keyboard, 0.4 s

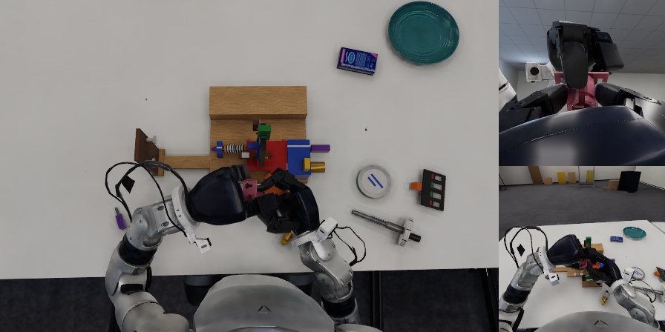R 17 626 82, -84 -55 5, 6 0 100, 26, tips -20 63 119, -20 104 119, -53 46 56. L 14 627 77, 59 80 13, 81 -59 -4, 37, tips 9 60 125, 14 113 123, 51 52 62. Camera 832, 0 98 22, 100 0 0

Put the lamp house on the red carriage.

R> x15 L> a33 r41 w13 k2 q5 l4 z6
